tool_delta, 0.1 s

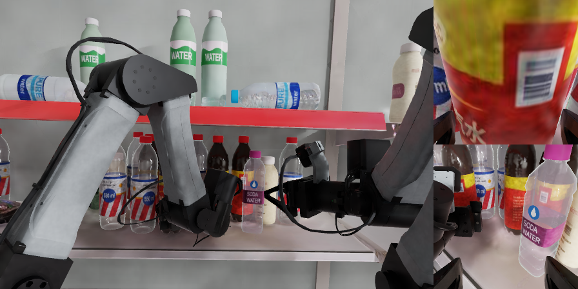R 137 155 544, -68 14 72, 73 1 69, 65. L -105 227 649, -60 11 80, 80 0 60, 81. Camera 297, 0 10 99, 100 -2 0

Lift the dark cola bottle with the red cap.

R500500500500500500499 L497500502501500502499
